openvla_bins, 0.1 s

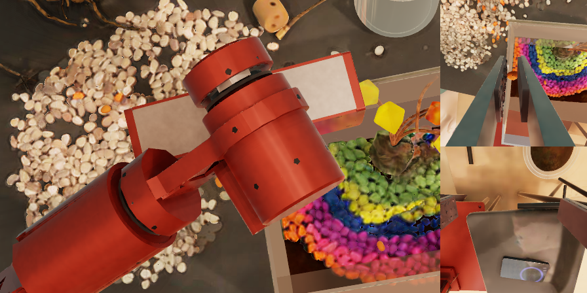R 577 203 899, 11 28 95, 99 1 -11, 94. L 31 -5 927, 9 12 99, 97 -25 -5, 9. Camera 1106, -13 -28 -95

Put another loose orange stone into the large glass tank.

128 128 128 128 128 128 255 148 139 132 127 131 132 10
